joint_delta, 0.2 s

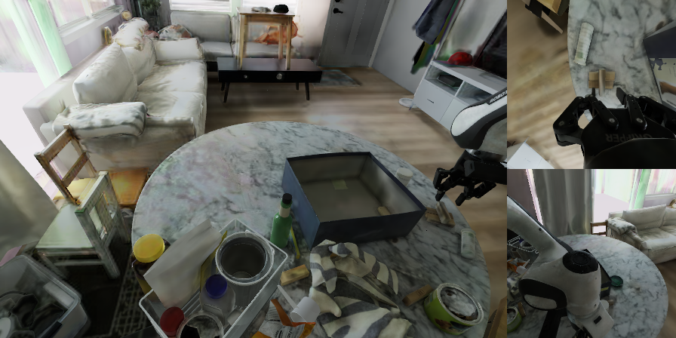R joints -12 21 -34 -130 22 145 -4, 367 -384 75, -1 2 -100, 85 52 0, 53. Camera 373 423 585, 56 -54 -63, -65 -75 5

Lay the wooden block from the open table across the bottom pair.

R506488496477497520505499
